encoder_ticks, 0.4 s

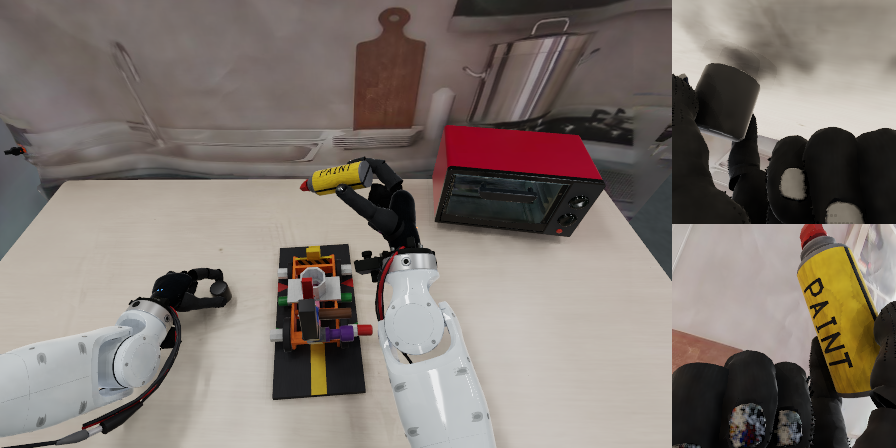R joints -88 -98 81 -91 -29 -18 -12, 523 -26 340, 22 81 55, -96 29 -4, 35, tips -11 -129 195, -3 -180 191, -4 -127 90, 6 -125 86, 10 -127 69. L joints 42 -40 9 -71 -12 5 41, 516 251 34, 21 -71 -67, 94 34 -6, 33, tips -28 135 191, -24 176 184, -11 134 94, -1 132 79, 10 126 67. Camera 93 -15 699, 68 1 -73, 0 -100 -2
1046,929,2970,1014,1721,1839,1908,35,-11,-129,195,-3,-180,191,-4,-127,90,6,-125,86,10,-127,69,2528,1593,2151,1240,1916,2106,2513,33,-28,135,191,-24,176,184,-11,134,94,-1,132,79,10,126,67

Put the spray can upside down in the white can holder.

1046,929,2970,1014,1721,1839,1908,0,-11,-129,195,-3,-180,191,-4,-127,90,6,-125,86,10,-127,69,2535,1580,2152,1263,1922,2091,2522,0,-29,135,191,-24,176,184,-11,134,94,-1,132,79,10,126,67
